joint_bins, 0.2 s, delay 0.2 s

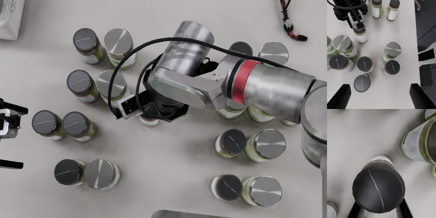R joints -99 -26 90 -71 89 -62 34, 353 37 91, -8 12 -99, 83 55 0, 42. L joints 21 80 29 -120 -59 -68 -16, 220 289 247, 1 -64 -77, -99 -12 9, 88. Camera 170 14 967, 18 2 -98, 12 -99 0

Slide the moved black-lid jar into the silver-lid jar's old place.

127 132 129 127 130 128 134 122 128 128 128 128 128 128 128 255
